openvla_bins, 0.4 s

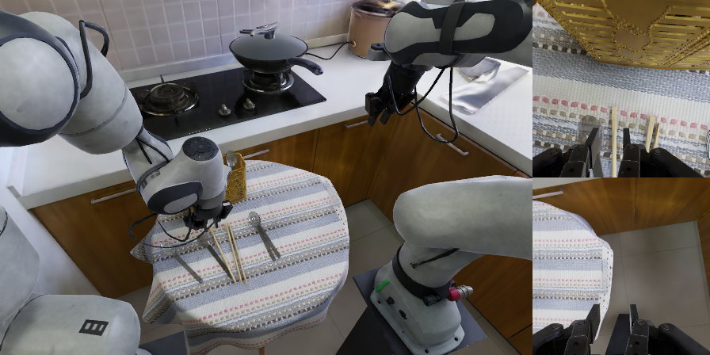R 301 -155 812, -12 59 80, 95 -18 27, 35. L -164 141 884, -8 56 82, 88 -34 32, 28. Camera 791, 0 -68 -73

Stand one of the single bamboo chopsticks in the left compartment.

128 128 128 128 128 128 101 123 124 141 138 126 132 43
